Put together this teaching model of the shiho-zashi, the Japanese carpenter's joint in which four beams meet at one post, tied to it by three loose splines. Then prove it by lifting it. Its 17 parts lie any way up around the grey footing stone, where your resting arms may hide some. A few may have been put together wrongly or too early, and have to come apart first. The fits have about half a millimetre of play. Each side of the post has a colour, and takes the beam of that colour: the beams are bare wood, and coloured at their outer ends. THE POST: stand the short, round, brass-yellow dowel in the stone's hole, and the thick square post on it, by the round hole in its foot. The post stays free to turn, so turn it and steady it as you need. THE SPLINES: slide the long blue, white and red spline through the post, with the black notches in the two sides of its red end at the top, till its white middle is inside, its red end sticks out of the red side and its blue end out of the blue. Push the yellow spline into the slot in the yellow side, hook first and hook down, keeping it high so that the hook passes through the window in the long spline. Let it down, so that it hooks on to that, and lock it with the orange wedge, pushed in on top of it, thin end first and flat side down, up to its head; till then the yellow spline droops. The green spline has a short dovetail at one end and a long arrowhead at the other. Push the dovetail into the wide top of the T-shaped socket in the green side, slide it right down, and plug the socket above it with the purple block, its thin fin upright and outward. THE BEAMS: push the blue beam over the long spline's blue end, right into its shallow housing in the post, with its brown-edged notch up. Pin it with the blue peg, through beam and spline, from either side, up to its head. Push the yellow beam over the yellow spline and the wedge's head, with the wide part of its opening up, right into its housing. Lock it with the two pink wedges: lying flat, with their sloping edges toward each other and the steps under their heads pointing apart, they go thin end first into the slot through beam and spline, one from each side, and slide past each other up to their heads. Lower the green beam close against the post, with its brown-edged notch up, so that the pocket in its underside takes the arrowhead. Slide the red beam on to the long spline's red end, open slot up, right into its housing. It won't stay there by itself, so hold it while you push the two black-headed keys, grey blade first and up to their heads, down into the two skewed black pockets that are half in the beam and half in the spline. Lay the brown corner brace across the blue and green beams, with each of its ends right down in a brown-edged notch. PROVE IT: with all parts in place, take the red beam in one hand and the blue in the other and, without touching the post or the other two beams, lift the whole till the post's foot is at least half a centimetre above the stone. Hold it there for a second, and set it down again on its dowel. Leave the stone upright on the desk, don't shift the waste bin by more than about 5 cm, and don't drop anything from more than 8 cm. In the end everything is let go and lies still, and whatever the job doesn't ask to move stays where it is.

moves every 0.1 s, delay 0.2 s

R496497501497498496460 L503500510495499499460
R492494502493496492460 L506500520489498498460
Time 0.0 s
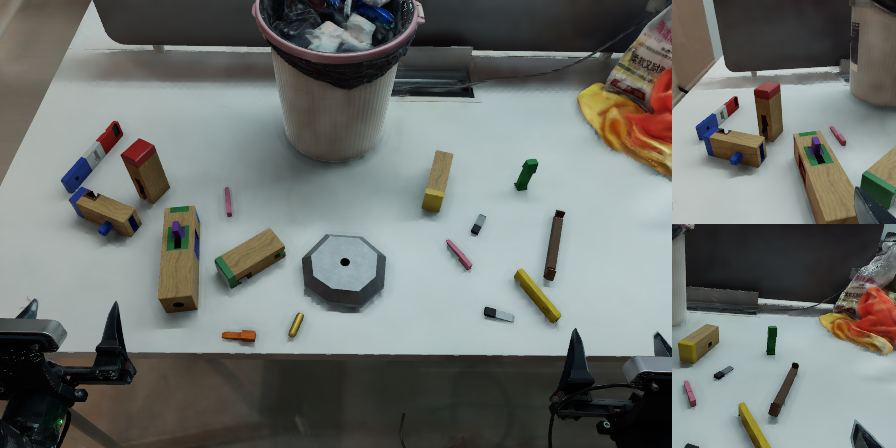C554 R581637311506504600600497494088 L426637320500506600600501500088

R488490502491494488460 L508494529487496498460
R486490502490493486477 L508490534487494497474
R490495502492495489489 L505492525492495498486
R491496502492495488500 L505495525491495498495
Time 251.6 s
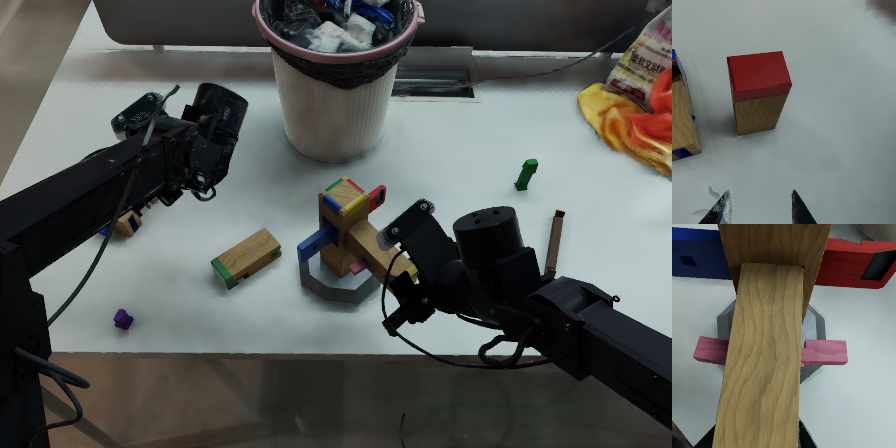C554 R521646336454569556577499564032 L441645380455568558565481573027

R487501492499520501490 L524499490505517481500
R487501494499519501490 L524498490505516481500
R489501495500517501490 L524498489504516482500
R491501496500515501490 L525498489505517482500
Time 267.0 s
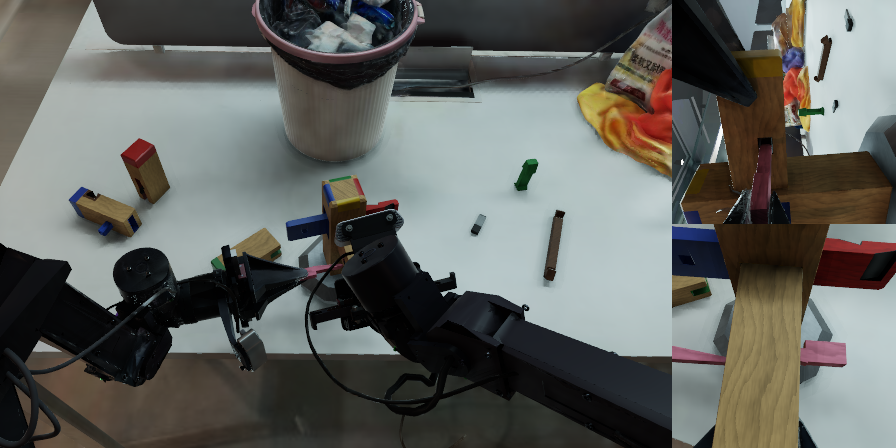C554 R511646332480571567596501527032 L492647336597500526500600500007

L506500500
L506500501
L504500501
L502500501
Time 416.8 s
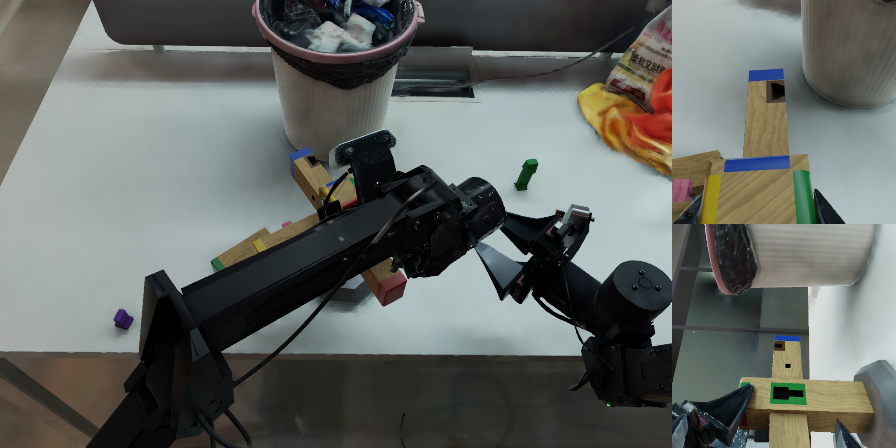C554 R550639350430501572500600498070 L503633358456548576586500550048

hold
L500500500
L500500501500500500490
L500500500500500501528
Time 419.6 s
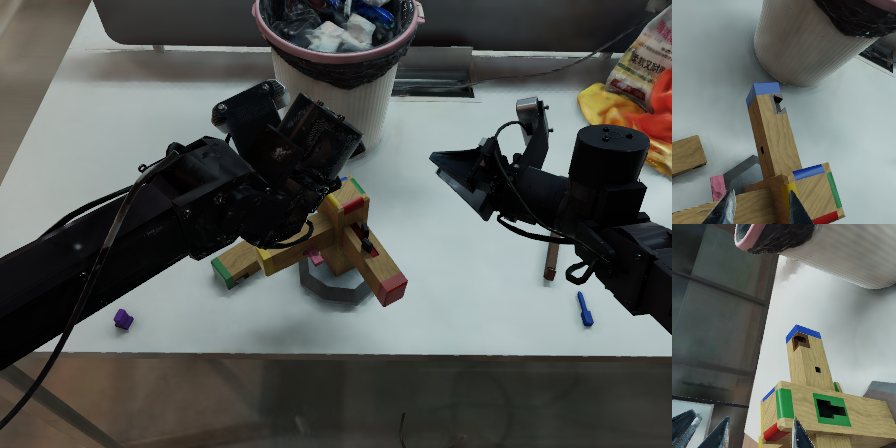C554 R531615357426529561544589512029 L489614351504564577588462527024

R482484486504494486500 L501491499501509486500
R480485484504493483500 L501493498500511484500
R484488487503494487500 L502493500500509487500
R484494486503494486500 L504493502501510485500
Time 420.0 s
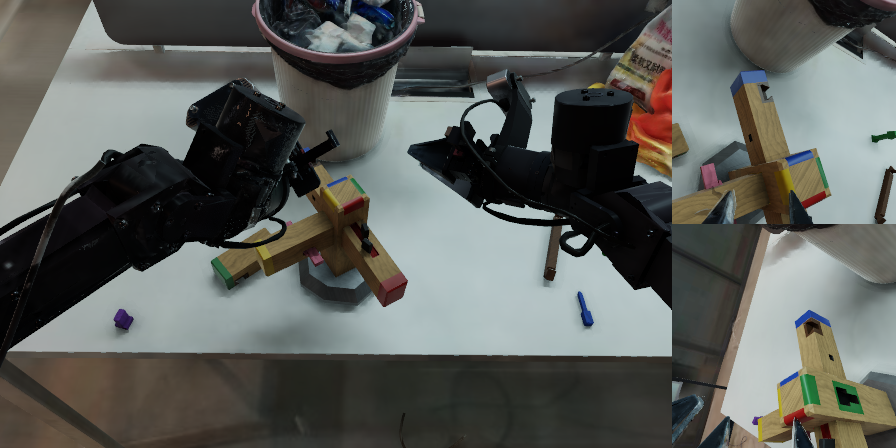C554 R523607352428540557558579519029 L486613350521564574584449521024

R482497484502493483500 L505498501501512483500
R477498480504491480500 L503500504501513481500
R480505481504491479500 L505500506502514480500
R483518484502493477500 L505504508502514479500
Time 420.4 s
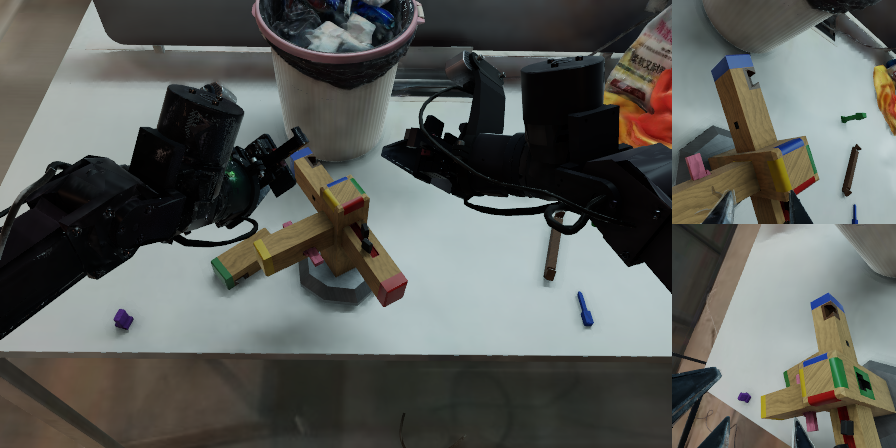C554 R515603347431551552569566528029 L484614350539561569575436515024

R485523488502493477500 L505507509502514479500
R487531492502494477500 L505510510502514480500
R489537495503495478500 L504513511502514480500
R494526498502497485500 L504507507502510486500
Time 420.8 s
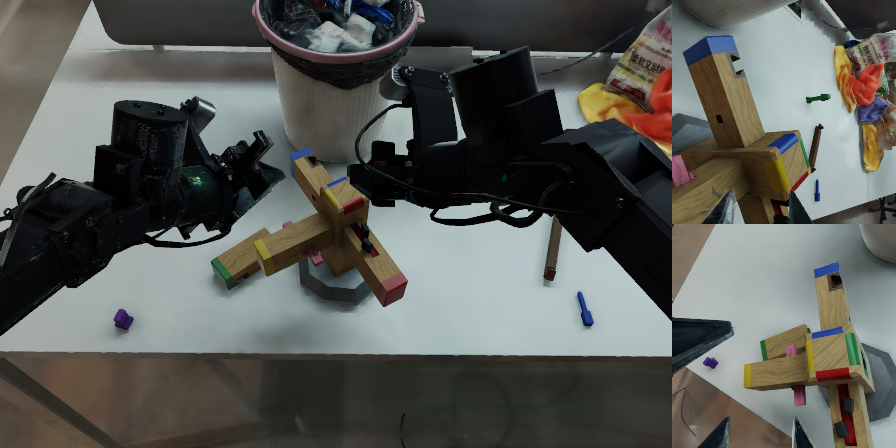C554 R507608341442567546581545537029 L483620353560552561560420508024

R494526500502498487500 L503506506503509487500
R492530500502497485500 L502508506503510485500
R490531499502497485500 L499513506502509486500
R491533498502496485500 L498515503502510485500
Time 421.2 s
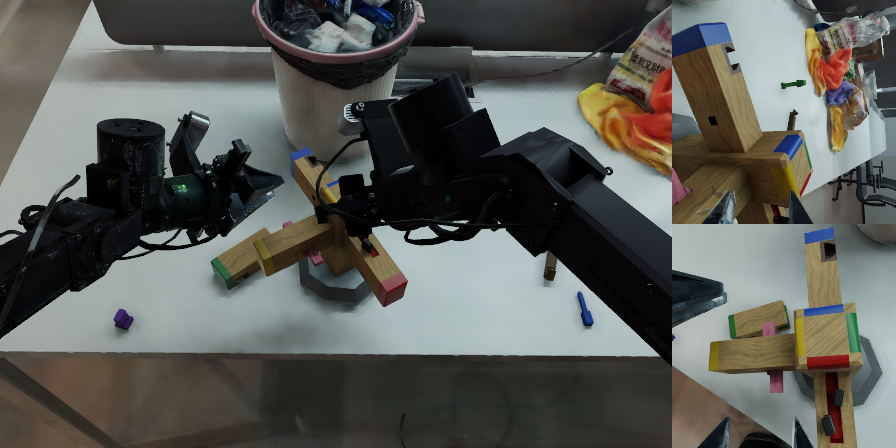C554 R504618340454577545587528541029 L482626355574541553546411504024

R491534498502496484500 L497515502503512483500
R492528498502497487500 L498512500502510487500
R493521498502497488500 L497512497503510486500
R495514498502497490500 L497511496504511485500
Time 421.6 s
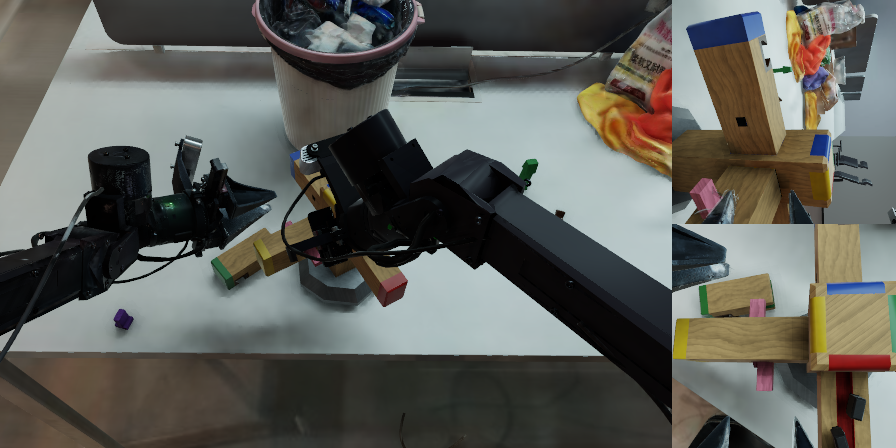C554 R500631339466584543588512546029 L480636357584529546531405504024

R496513498501497491500 L496512495502509487500
R499507499501499495500 L497506493503508489500
L497503492504509490500
L497505491502509491500
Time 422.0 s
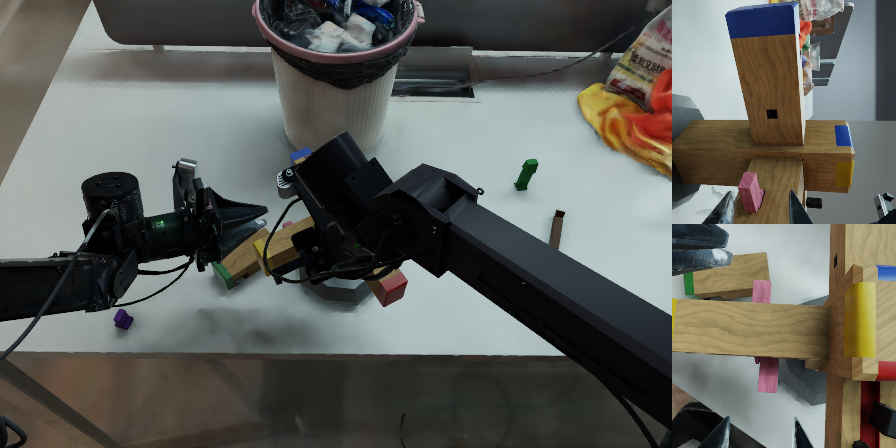C554 R498636338474587543587502549029 L477643357591516539516401504024

L497503492502507493500
L499501492503506494500
L499501493503506495500
L499501493502506495500
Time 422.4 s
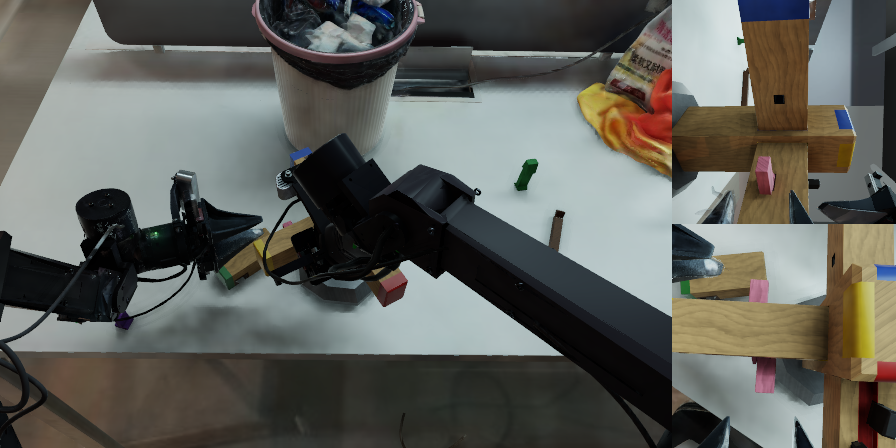C554 R498636338475587543587501549029 L476647355594507533507400503024

L498501492502506495500
L498502492502506495500
L499500493502505496500
L500498495502504498500
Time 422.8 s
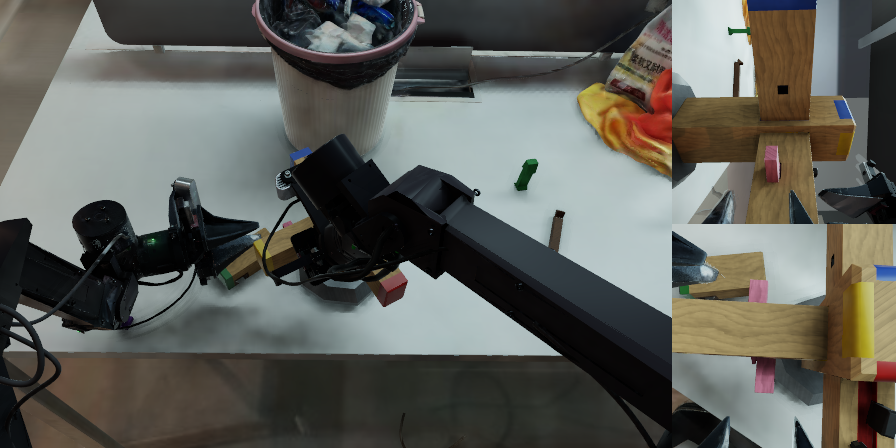C554 R498636338475586544587500549029 L474648354596502530501400503024

L501497496502503499500
L501498496502502500500
L501498497502502500500
L501498497502502500500
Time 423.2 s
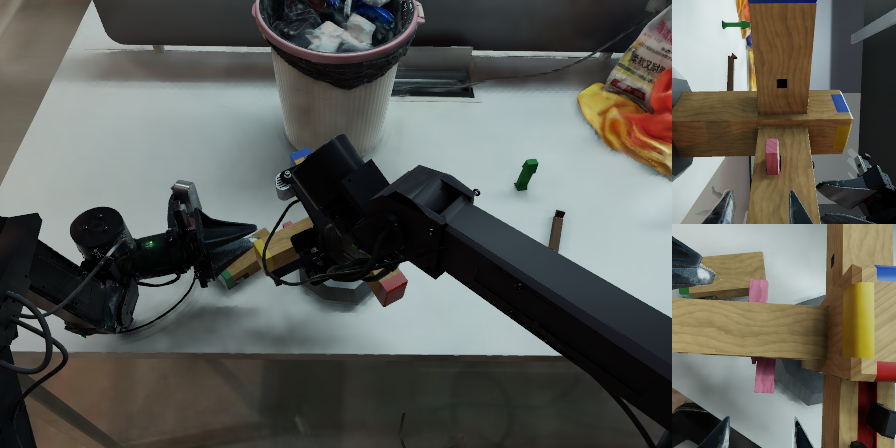C554 R498636338475586544587500549029 L474649353596499528498400504024

L501498497503502500500
L501499498
L500500500
hold
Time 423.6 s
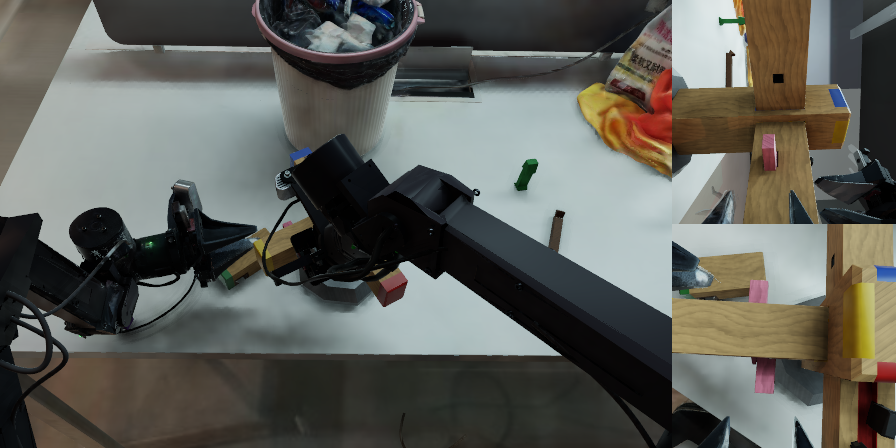C554 R498636338475586544587500549029 L474648352596499526498400502024

hold
hold
hold
R514496496500501500500 L504493510499496503540
R527491492501503500500 L509486519498492507540
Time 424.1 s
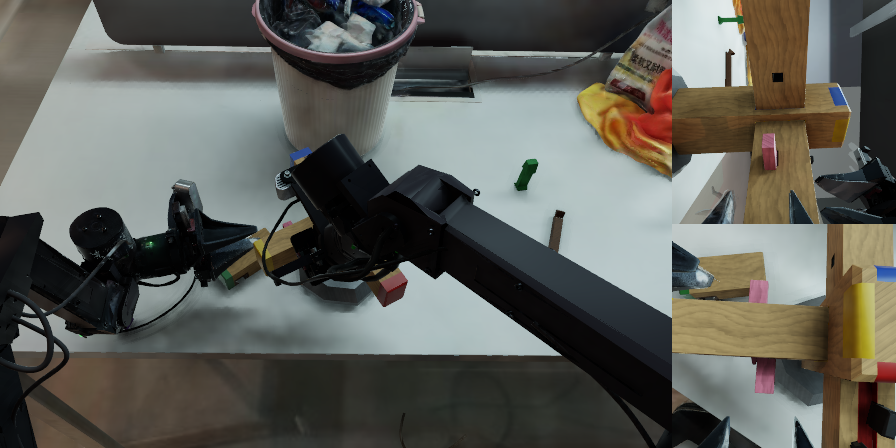C554 R498636338475586544587500549029 L474648352597499526498400501024

R535485489502504501500 L512480523497490510535
R536483489503504501500 L513481521496490511516
R534485489502504501500 L513483519495490511506
R534487488502504501500 L514481514495490511500
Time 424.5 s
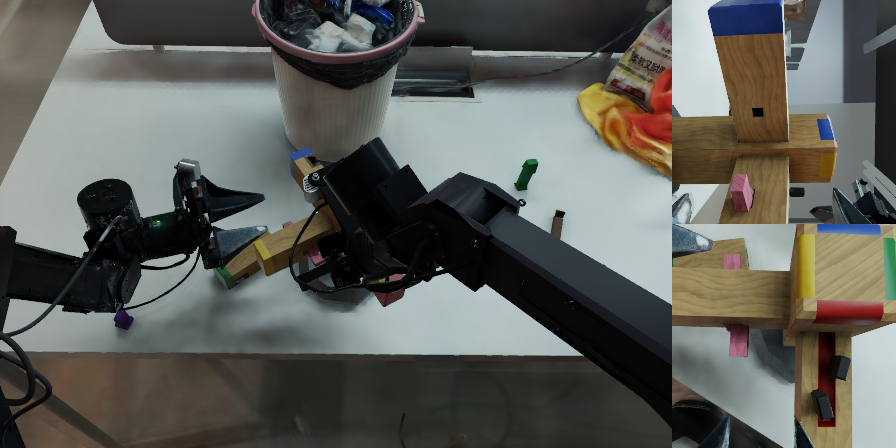C554 R507633335476586546589500546029 L478642359594507534506400503069

R535488486501504500500 L514479510496491512500
R536488485501504500500 L514477507496491512500
R536490484501504500500 L514478503495491512500
R537492483501504500500 L515479499494491512500
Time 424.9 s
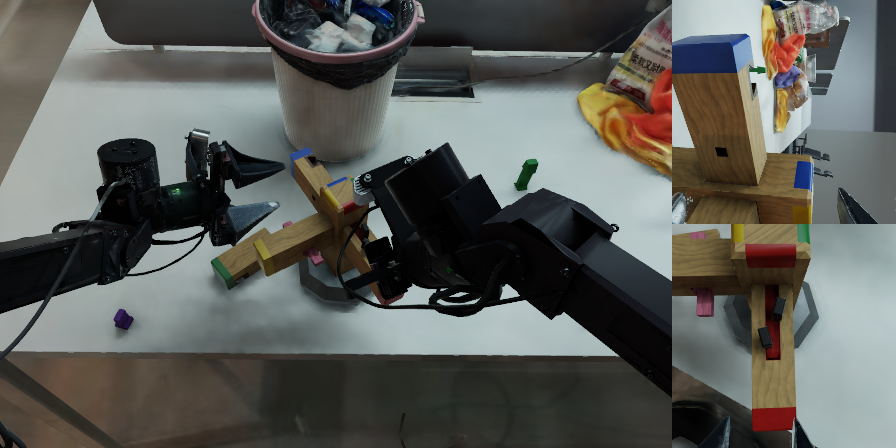C554 R519627330477584549591500542029 L483634364588521543519402508072

R536493483501503500500 L515480496494491512500
R536496483501504500500 L514483492494492512500
R535499483501504500500 L513485489494492512500
R535500483501504500500 L513487488494492512500
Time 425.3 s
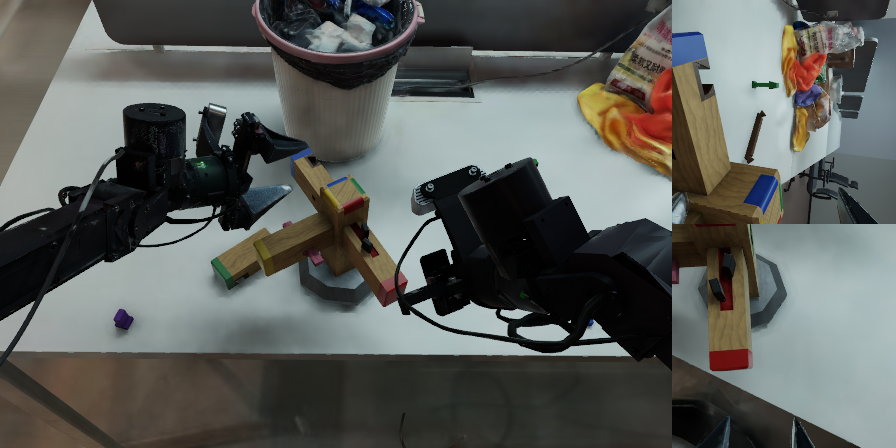C554 R533623323480582553593499537029 L490625364579536550532407516072

R535505485501504501500 L512491486494491512500
R536510487502505501500 L511495484493491512500
R534512489502505501500 L510497483493492511500
R531515497503505502500 L509500482494492512500
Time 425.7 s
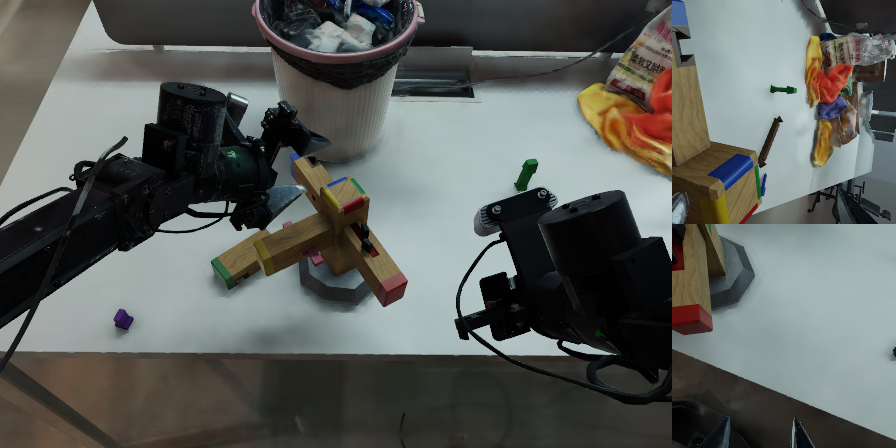C554 R546623317483581557595498531029 L496620359568550554544414525072

R528520504503506502500 L509504482495492513500
R526523508503505502500 L508506482495492513500
R524523512504505502500 L507510484496493513500
R522524515504504502500 L505514485496493514500
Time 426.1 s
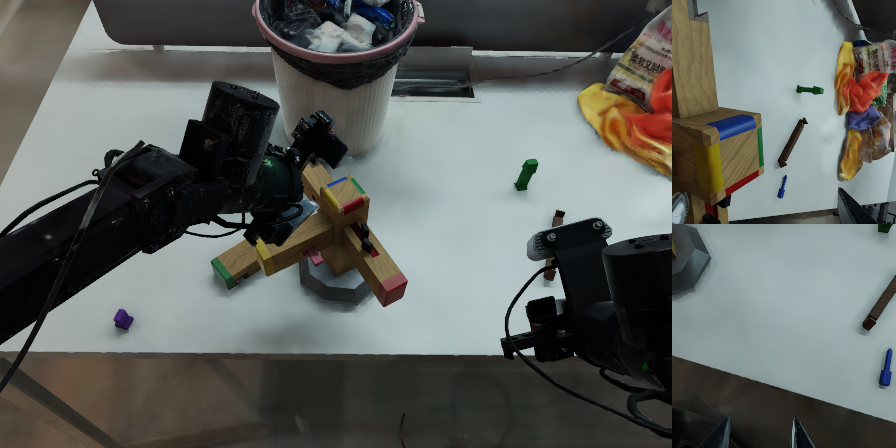C554 R559630315488579560598498521029 L501620352555562556553422533072

R521524516504504502500 L505515485497493514500
R521524517504503502500 L503515486499494515500
R522524517504503502500 L502514488500494515500
R522524516504503501500 L501514489501494515500
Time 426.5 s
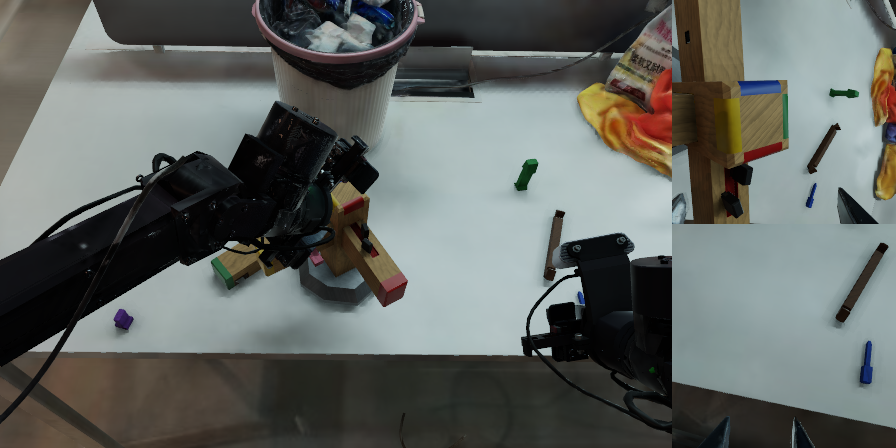C554 R569640320493577564599498514029 L505624346541572557563433539072

R523523514504502501500 L500512491502494515500
R524523513503502502500 L499511493502495515500
R524523512503502502500 L498509495503495515500
R525522510504502501500 L498507497504495516500
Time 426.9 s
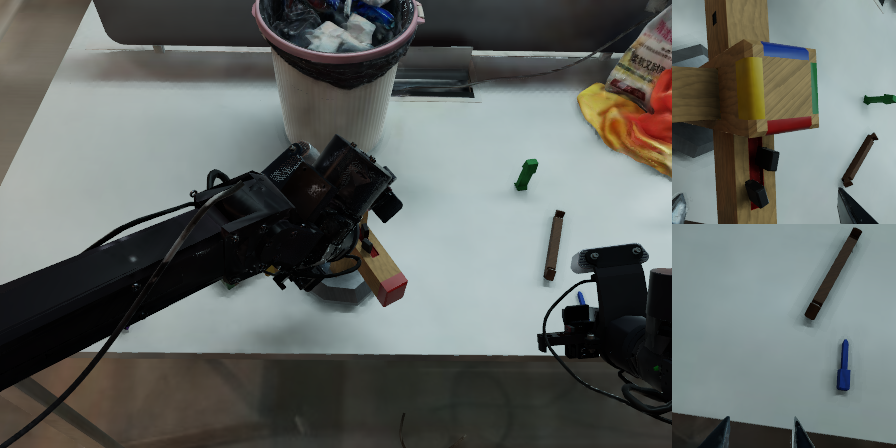C554 R579650324496575566600499508029 L507629342525576560572444541072

R526522508504503501500 L498506498505495516500
R524519507504502501500 L496504499505496515500
R523517505504502501500 L496502502506495517500
R521514503504502501500 L496500505507494519500
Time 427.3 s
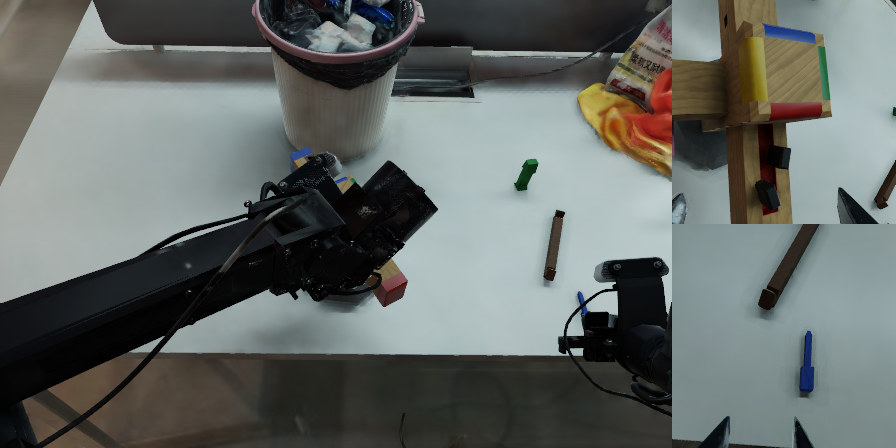C554 R590659326499574568600499502029 L508632341510576564579454542072

R514509501503501501500 L495500504505496515500
R505503501 L493498506505495516500
L495494510507494518500
R497501500 L494494512507493522500
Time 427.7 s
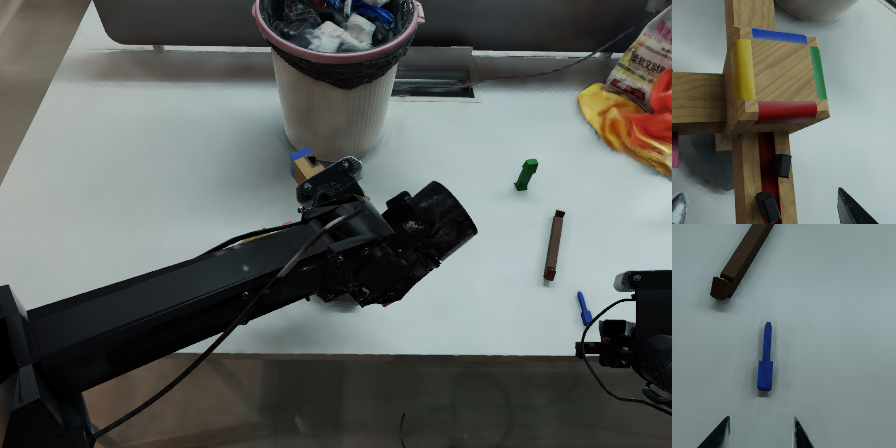C554 R598664327502571570600499498029 L509633343495572569584466542072

R497501500 L493495510506494522500
R498501500 L490494507504495517500
R498501500 L490493505504496515500
L491492505504496514500
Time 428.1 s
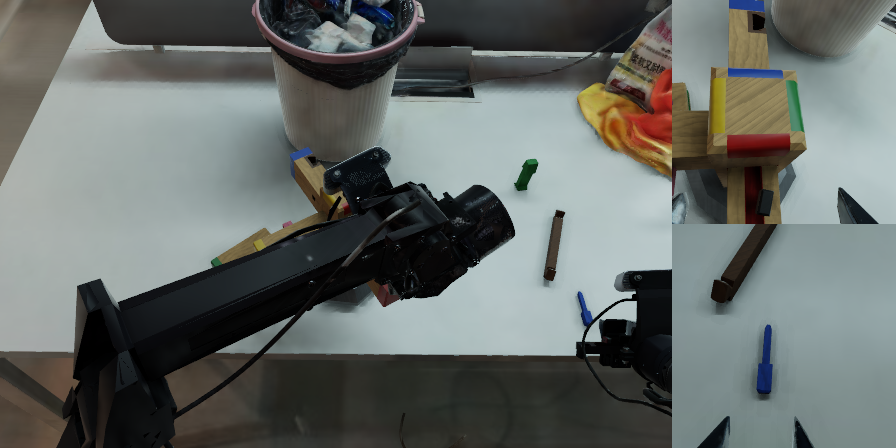C554 R598664327501571570600499499029 L510633347476564573587480546072

L492493506504496516500
L492494503502498512500
L491493501502498512500
L491489503503498511500
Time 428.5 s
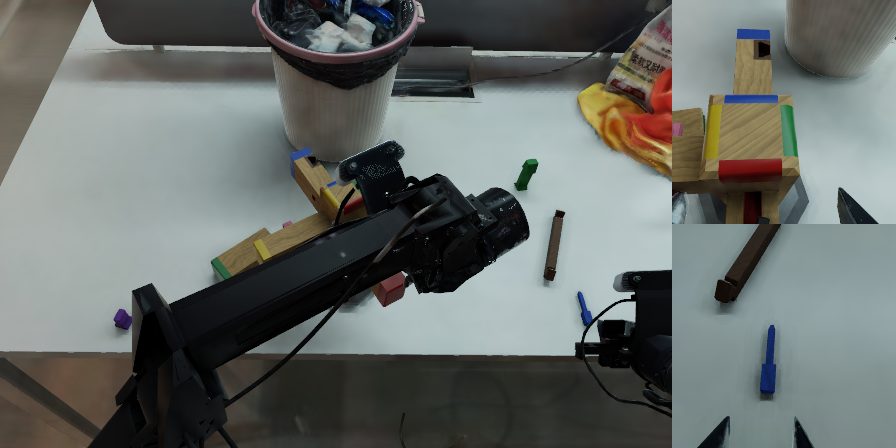C554 R597664327501571571600500499029 L510632350465557574587490549072

L490491503503498512500
L491493501501499509500
L492493500501499507500
L494494499501500505500
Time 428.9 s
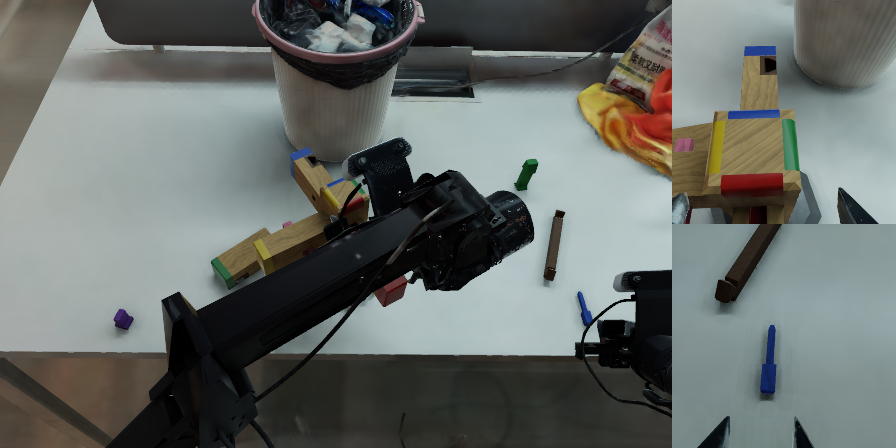C554 R597664327500571571600500499029 L509630351459553574587496550072

L494495499502500505500
L495495500502500504500
L496490500503500502500
L496491500
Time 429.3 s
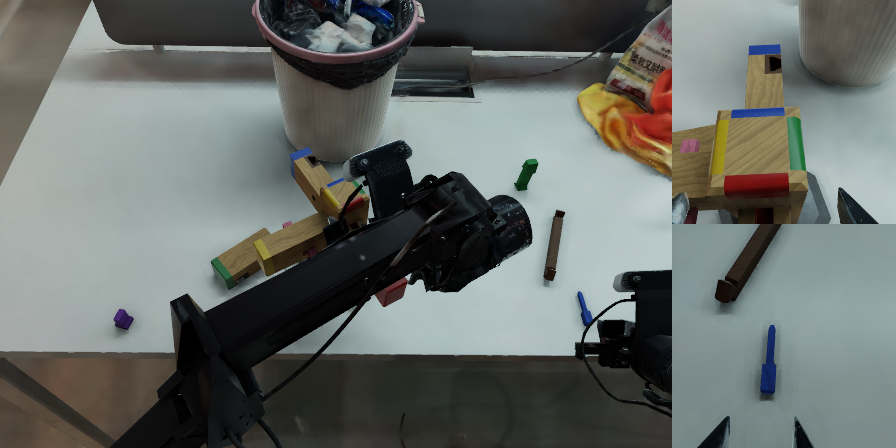C554 R597664327500571571600500499029 L508631351457552574586499550072

L497495499
hold
hold
hold
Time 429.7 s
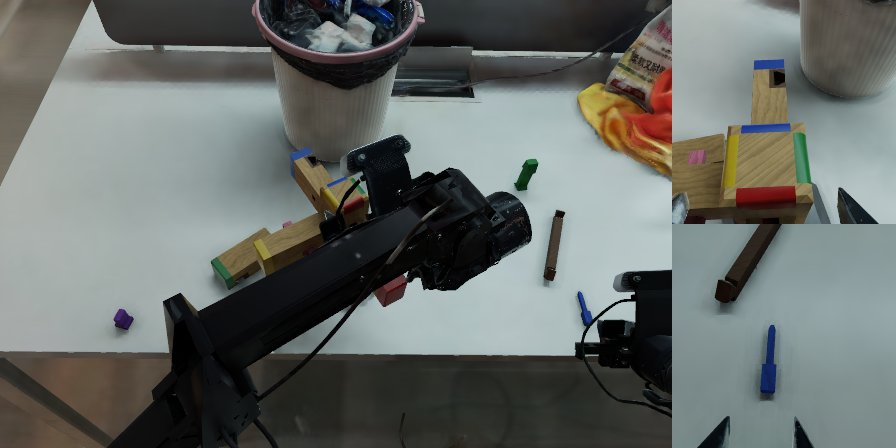C554 R597664327500571571600500499029 L507629352457550575586499550072

hold
hold
hold
hold
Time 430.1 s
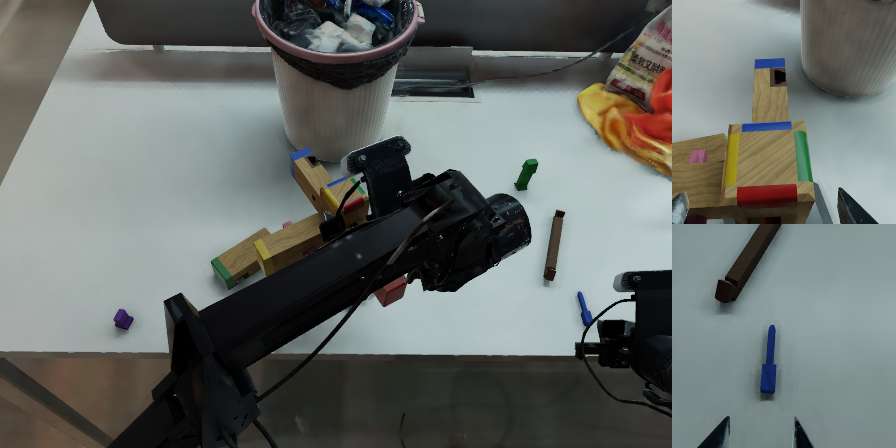C554 R597664327500571571600500499029 L507629351457550575586499550072

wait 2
R500510506 L496506509
R500519512 L492511516
R500516510 L494509516
R501511511 L495505512
R501511511 L497504507
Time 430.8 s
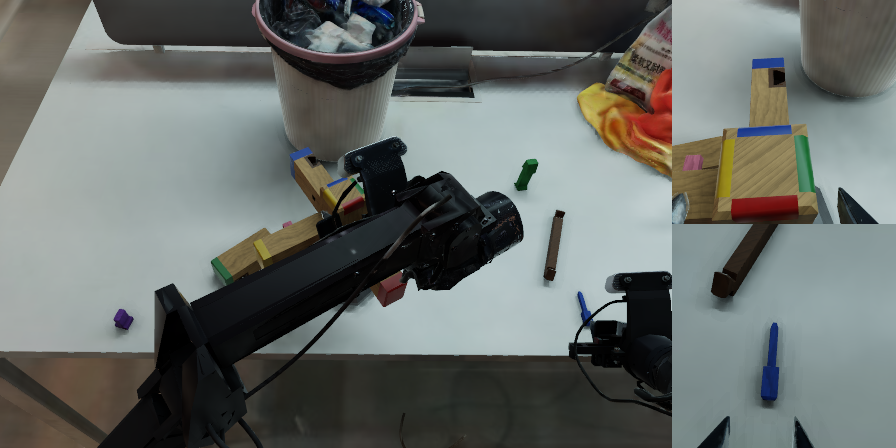C554 R597669329499572570600501500029 L505631354457550575587500550072

R501512509 L498504506
R502509508 L498505506
R502506506 L498504505
R501505505 L499502503
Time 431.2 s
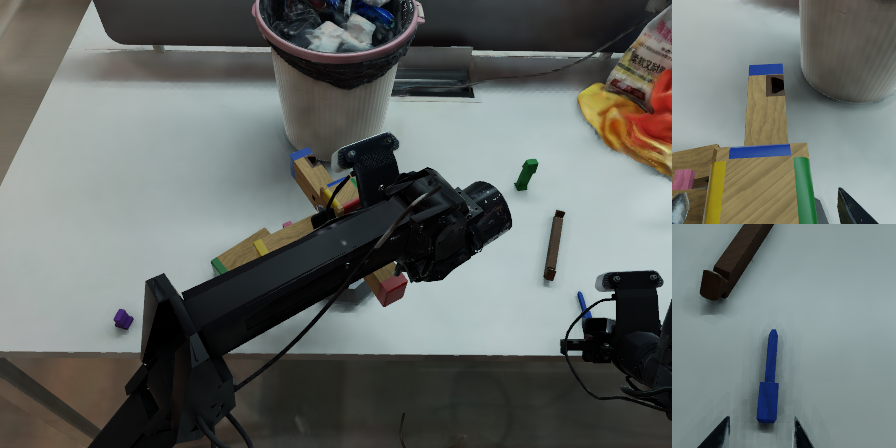C554 R597674332499571570600500501029 L504633357457549576587499550072

R501505505 L499501501
R501506505 L500501500
R502506506
R502504505 L501502501
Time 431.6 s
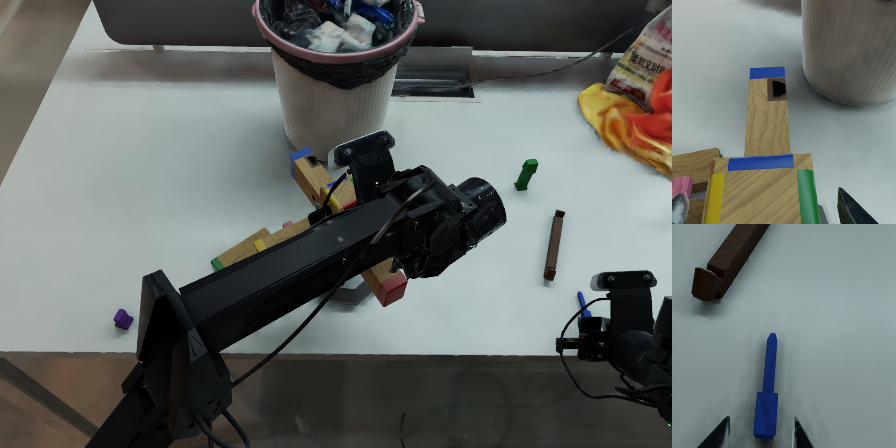C554 R597676334499571570600500501029 L504633358457549575586499550072

R501501504
R501500502 L500502500
L500503500499499500462
L500502500499500500462
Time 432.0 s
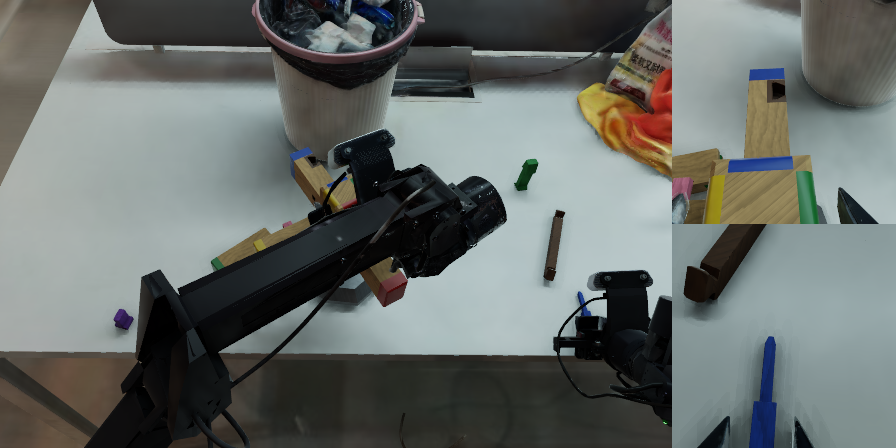C554 R597678335500571571600500500029 L504633358457549576587499550072

L500502500499500501475
L500503500499500501487
L500503500499500501487
L500503499499500501487
